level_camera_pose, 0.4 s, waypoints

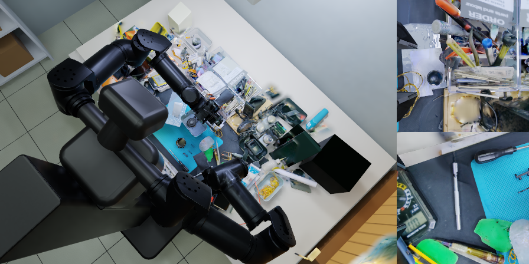R 50 1168 104, -1 100 1, 89 1 45, 68. L 72 1167 425, 22 96 19, 64 0 -77, 58. Camera 1234, 0 96 29, 100 0 0
R512792276499600501589501545068 L518792356522596519564500423058

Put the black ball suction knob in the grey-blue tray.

R515791272500600501592500539068 L524792356526594522565499424057
